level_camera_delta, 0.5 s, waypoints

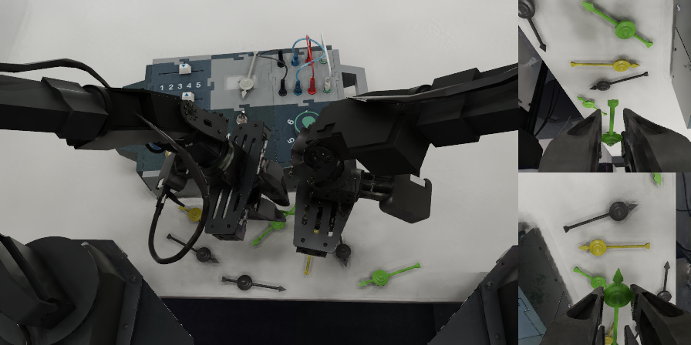R 25 593 223, -6 100 1, -22 -1 -97, 20. L -22 596 235, 47 87 -12, 24 0 97, 18. Camera 706, -8 90 44, 100 8 0

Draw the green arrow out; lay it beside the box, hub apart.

R500500500500500500497 L500500501500500500484
